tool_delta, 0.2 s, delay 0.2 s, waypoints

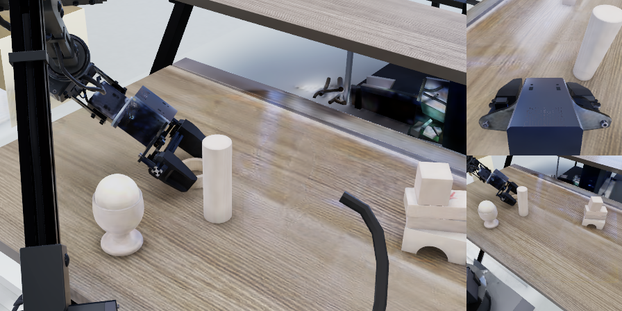R -45 452 694, 80 56 -21, -24 -1 -97, 52. Camera 474, 0 54 84, 100 0 0

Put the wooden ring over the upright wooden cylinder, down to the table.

R501499500501499500448
